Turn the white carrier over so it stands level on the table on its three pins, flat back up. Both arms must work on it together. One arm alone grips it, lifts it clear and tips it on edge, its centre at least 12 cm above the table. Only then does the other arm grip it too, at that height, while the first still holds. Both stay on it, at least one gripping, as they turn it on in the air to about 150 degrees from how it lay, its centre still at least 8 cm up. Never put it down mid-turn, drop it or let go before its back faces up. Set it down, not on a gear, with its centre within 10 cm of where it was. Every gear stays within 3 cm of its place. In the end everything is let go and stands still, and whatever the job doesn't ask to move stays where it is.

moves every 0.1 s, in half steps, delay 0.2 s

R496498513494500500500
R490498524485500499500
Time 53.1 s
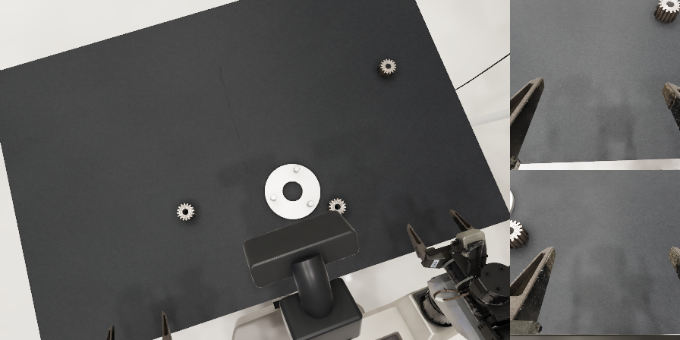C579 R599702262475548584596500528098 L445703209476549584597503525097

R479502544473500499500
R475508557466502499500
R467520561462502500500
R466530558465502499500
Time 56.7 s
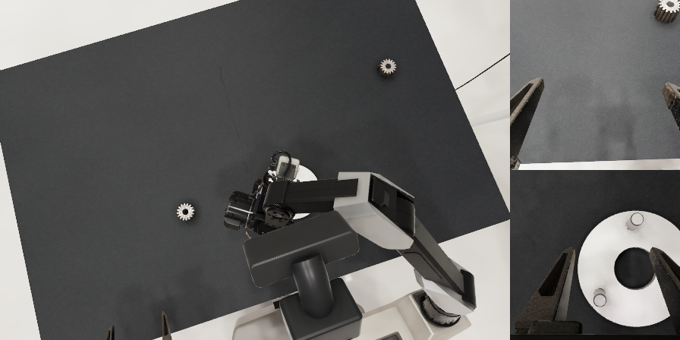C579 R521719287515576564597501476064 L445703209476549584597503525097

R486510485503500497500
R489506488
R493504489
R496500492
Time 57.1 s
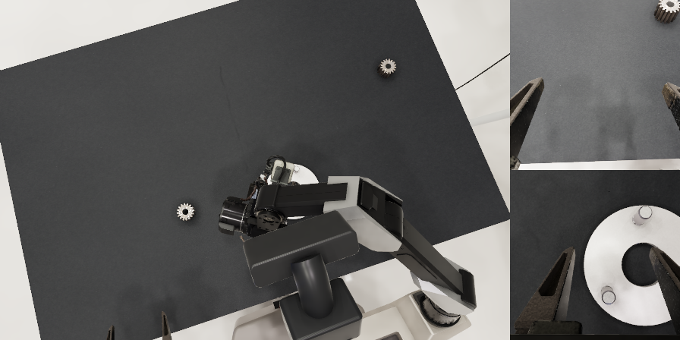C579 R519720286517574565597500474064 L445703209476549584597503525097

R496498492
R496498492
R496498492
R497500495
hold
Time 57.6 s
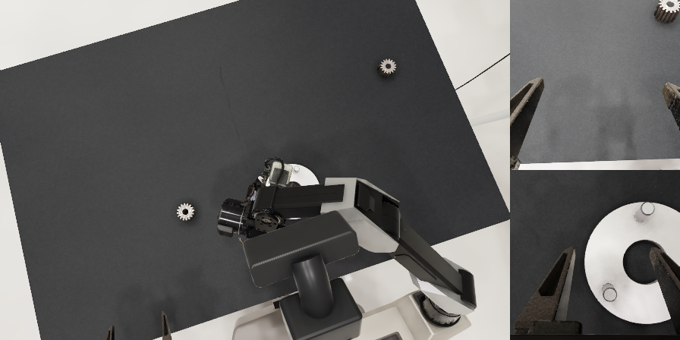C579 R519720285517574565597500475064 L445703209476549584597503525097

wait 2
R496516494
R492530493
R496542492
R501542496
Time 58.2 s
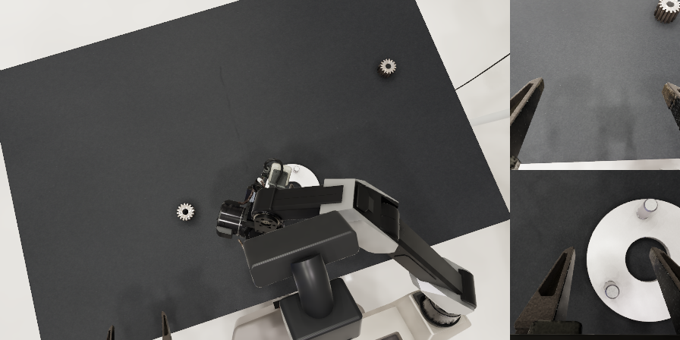C579 R517723284516574565597501475064 L445703209476549584597503525097

R504528501
R504522506
R506524508
R509524510
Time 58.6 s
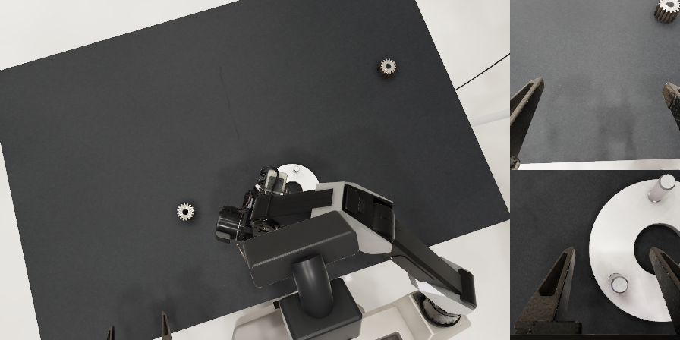C579 R516727282515574565597501477064 L445703209476549584597503525097

R509522510
R508520509
R508520509
R508520507
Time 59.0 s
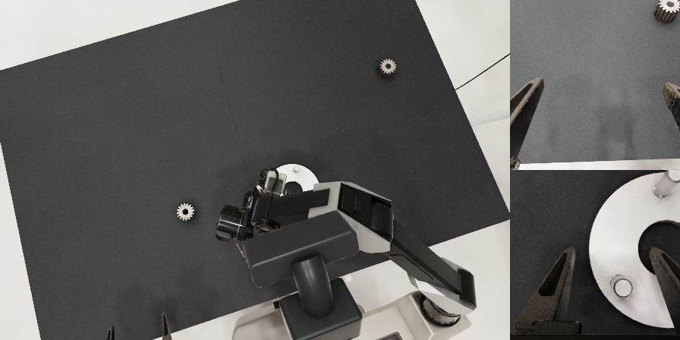C579 R516731283515574566597501477064 L445703209476549584597503525097

R508520507
R508514509498500499460
R508508509498502499460
R508504509500504500460
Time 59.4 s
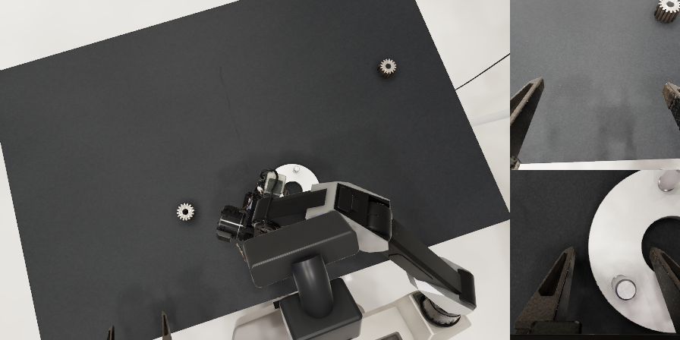C579 R516733282515574566598500478050 L445703209476549584597503525097

R506504508499504502460
R505504510499504502460
R503504509499504502460
R504502508
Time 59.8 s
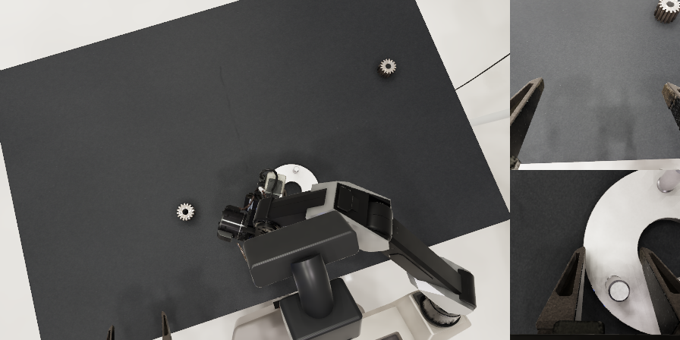C579 R517733283515574565598500478046 L445703209476549584597503525097

R503504505
R501504503
hold
hold
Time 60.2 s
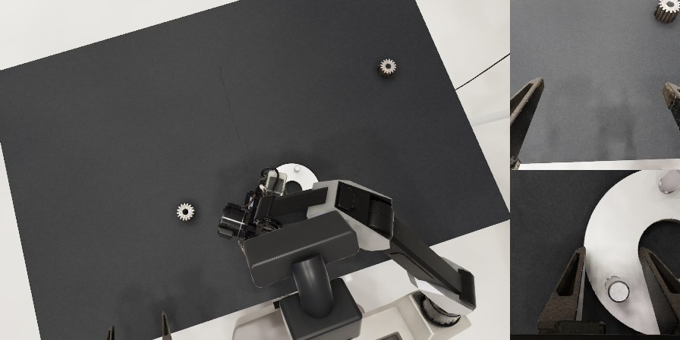C579 R517733283515574565597500477046 L445703209476549584597503525097

hold
R499494502 L504496512498502493500
R499484502 L509492524495502484500
R499466502499502504490 L512488546491504472500
R496448501499500508490 L513486561486504466500
R492434506497500516490 L515492568485504463500
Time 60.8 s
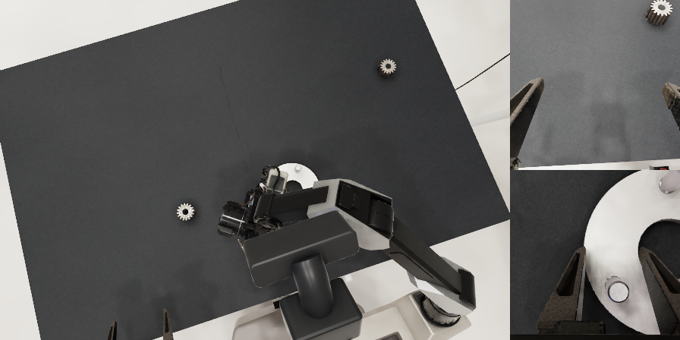C579 R518733283516576563597501474046 L447700215486553583597490523097

R490422509496502524490 L507498568484500465500
R488418511497504528490 L506502570486500466500
R488420511497504528490 L516502573487504464500
R488424511496502530490 L522506573489506465494
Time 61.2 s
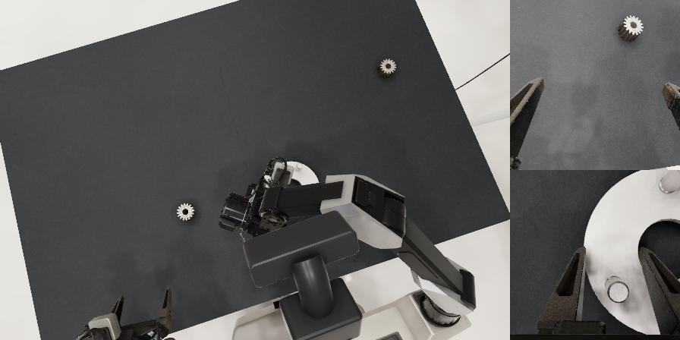C579 R516725285508580559595512470046 L449698226498559580593471524097

R488426511496504530490 L514506572490502467494
R489426515496506532490 L518508571490504467493
R487428519496506532490 L516508573490500467495
R486428523496506532490 L520510572490502467494
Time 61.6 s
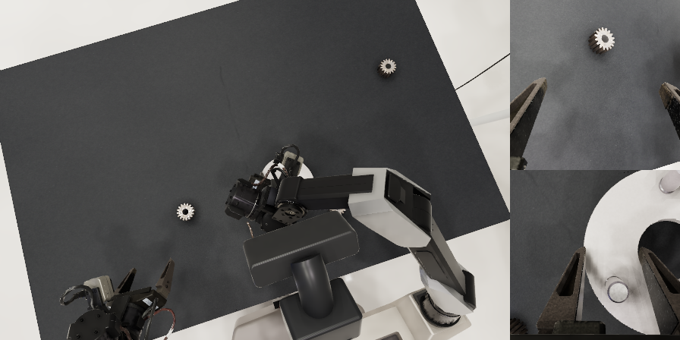C579 R513716287494584554589528465046 L452697240515561578584450523090

R489432526496508532490 L522510573492502468500
R487432527495508534490 L523510571492502468494
R484432528494508536490 L525510570492502468495
R484434530494510536490 L527510570492500468493
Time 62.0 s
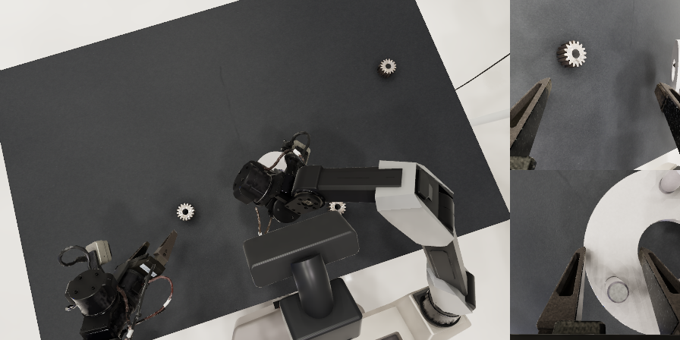C579 R509707290478585548580544458046 L456697254529559575570433526083

R481434532496510537490 L532508570492502468495
R476434534496510539490 L534508568492502468493
R475436536493512540490 L532508568492500468495
R473436537493512540490 L535506566492500468493
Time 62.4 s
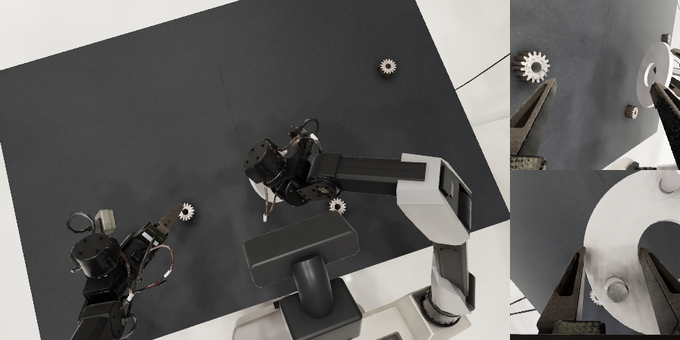C579 R505699295462581544565558450046 L462697267542554573552420530074

R470438539495510540490 L535506565492500468495
R468440540495510540490 L537504561492502468494
R468442540493510540490 L537506554491502470500
R466446539494510538490 L532506551492500472500
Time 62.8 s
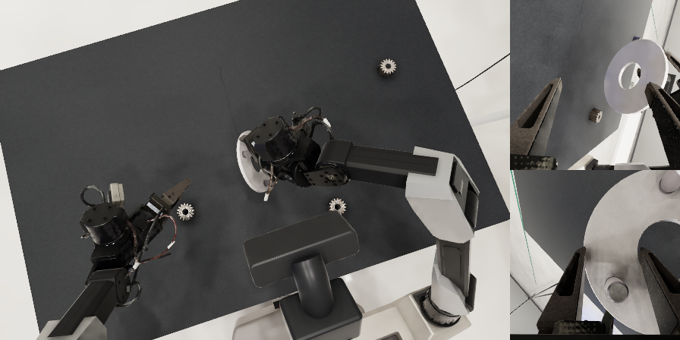C579 R498692302443571541541568439046 L469697281554546571529411535065

R462454538496510537490 L529504546492498472500
R464462532496508532490 L525504538492498474500
R468464527497506528490 L523504533494500479500
R479468518500504519490 L515506520497502489500
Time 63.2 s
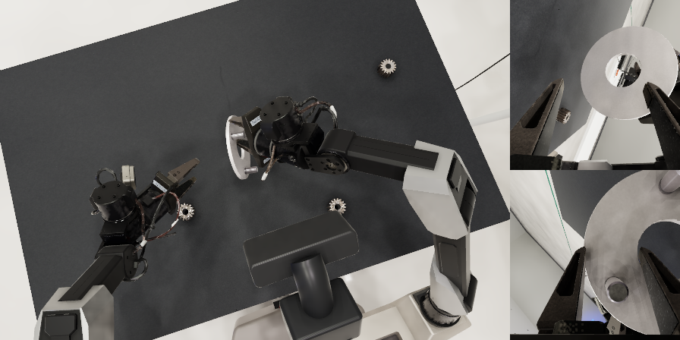C579 R492687308433561541524571433046 L474696288560539570513409540064

R482468517501504517490 L511506516497500491500
R480468516500504519490 L510502514496500488500
R482466517501504517490 L510500514497500491500
R485468512502502513490 L509502511498500493500
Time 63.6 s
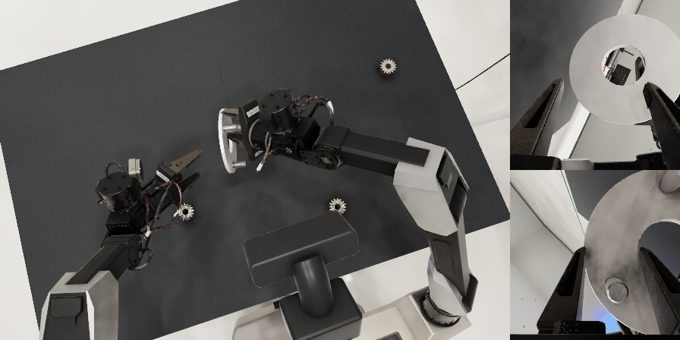C579 R488686312427555541514570430046 L476697292563535569504410542064

R486468510502502513490 L509502511498500493500
R485466512501504515490 L507502511498500493500
R490468509503502511490 L506502506
R489468507503502511490 L506502506499500496500
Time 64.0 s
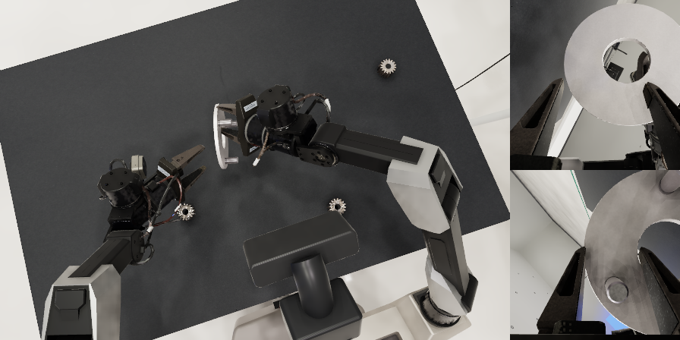C579 R485686314425552541509569429046 L477697294564533569500410544064

R489466509502502513490 L508500507498500493500
R491466508504500512490 L507500504
R496468505506500508490 L503500503
R497468503504500506490
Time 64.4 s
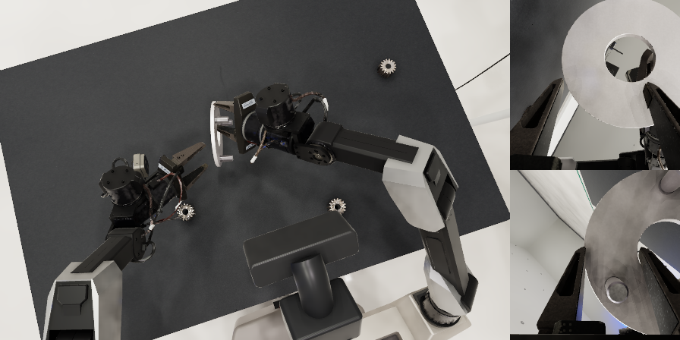C579 R484686315424550541506569428046 L477697295564532569497411545064

R498470499504500506490
R498470499504500506490
R498470499504500506490
R499470502505500504490
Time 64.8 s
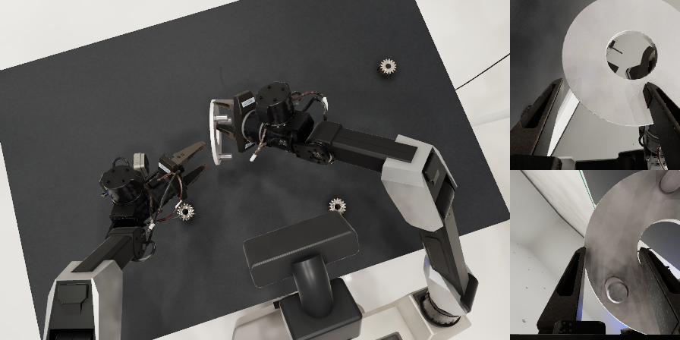C579 R484685315424549542506569428046 L477697295565532569497410544064

R499474502
R499484497
R498496493
R496500492
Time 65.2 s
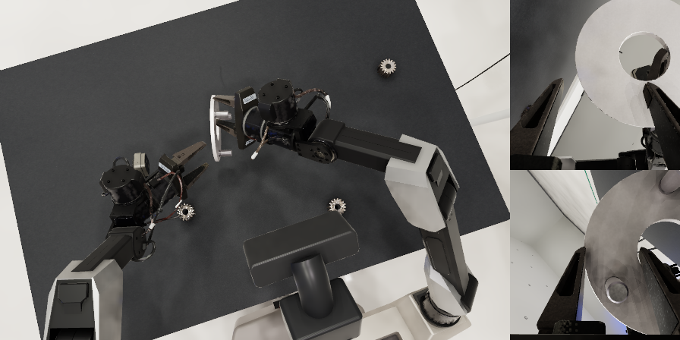C579 R484682316423547543504571430046 L477697295565532569497410544064

R497500495
hold
hold
hold
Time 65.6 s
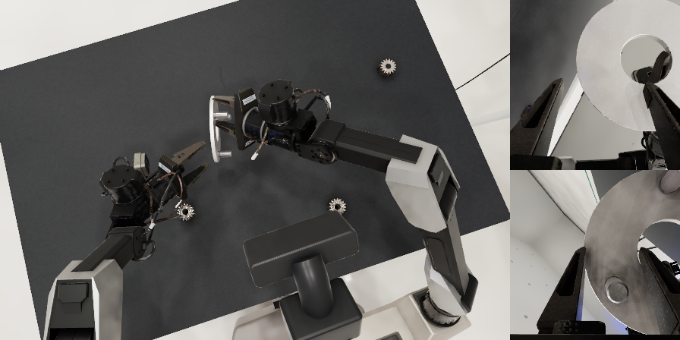C579 R484682316423547543504571430046 L477697295565532569497410544064

hold
L510508508501502498500
L520516517502504494500
L526520523
L524522523
L516514516
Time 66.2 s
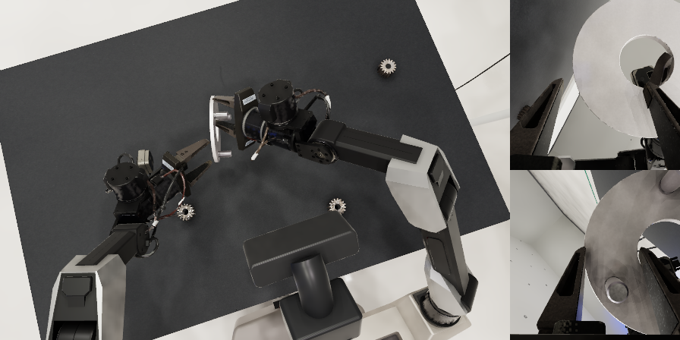C579 R484682316423547543504571430046 L481698298567529568495410544064

L513510513
L510508514
L511506512
L509508511
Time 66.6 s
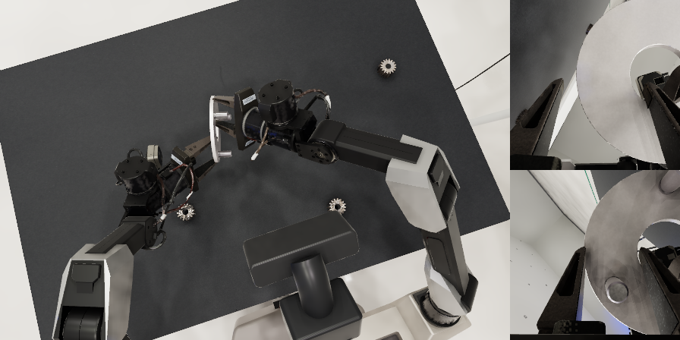C579 R484682316423547543504571430046 L484700300568529568495410544064

L509508511
L507506511
L505506510
L508506509
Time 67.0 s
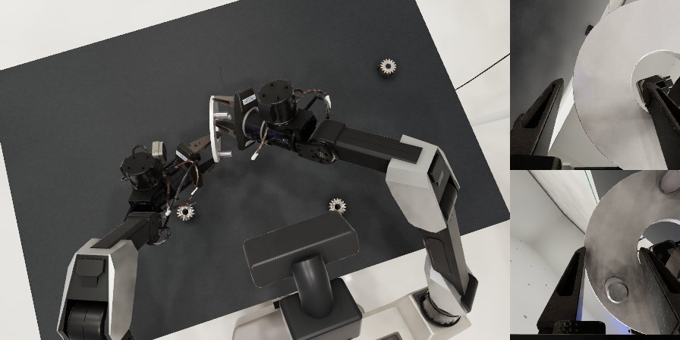C579 R484682316423547543504571430046 L486701303568529568495410543064

L504506506498500499460
L501506503498500499460
L497504501499500502460
L498502499501500503460
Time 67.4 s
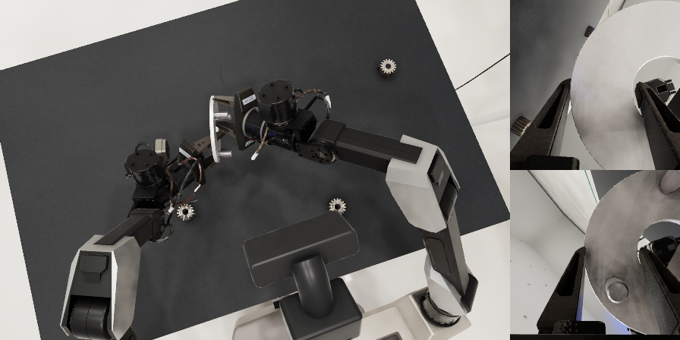C579 R484682316423547543505571430046 L487701304567529568494411545048

L497500501501500503460
L498502499501500503460
hold
hold
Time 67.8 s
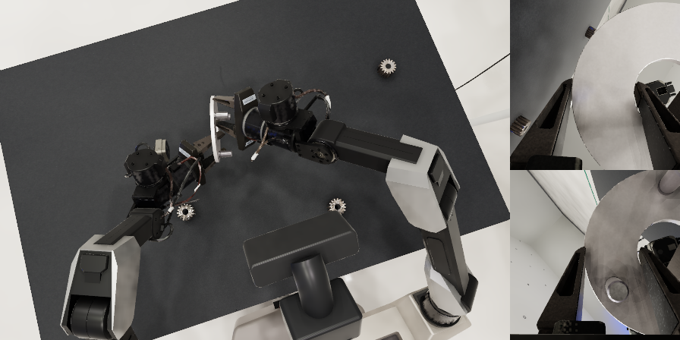C579 R484682316423547543505571430046 L487701304567530568495411545048

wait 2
R494496498497500509490 L490496499501500509490
R490492499496500518490 L480492497499498516490
R485484499496496530490 L467484497497496527490
R484478499497496539490 L459476497497494535490
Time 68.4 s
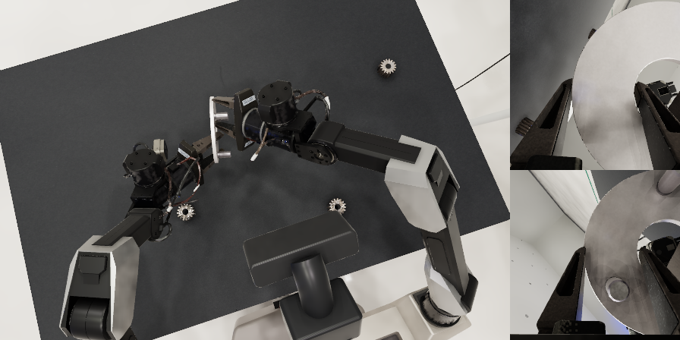C579 R483682315421544542501570429046 L484702303565534568501411545048

R482474496496496543490 L456472494496496537490
R482474498496494543490 L456470494496496537490
R479476499498494544490 L456470494496494537490
R480482497496496543490 L454472493496494537490
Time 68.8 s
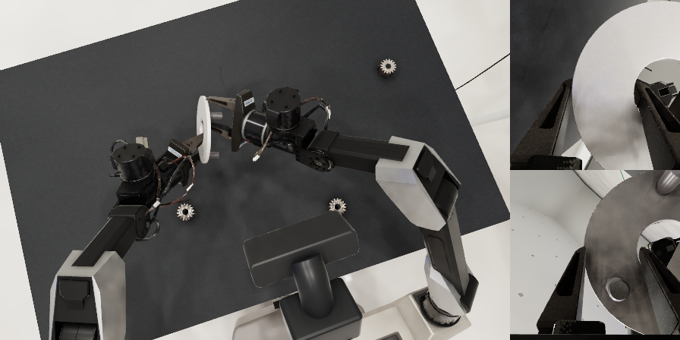C579 R478678315409519538483566427046 L474697302549554569526416547048

R479486499496496543490 L454474493494492536490
R478486501497496541490 L453474495494492536490
R478486501497496541490 L455472496496492537490
R478486501497496541490 L456472494496492537490
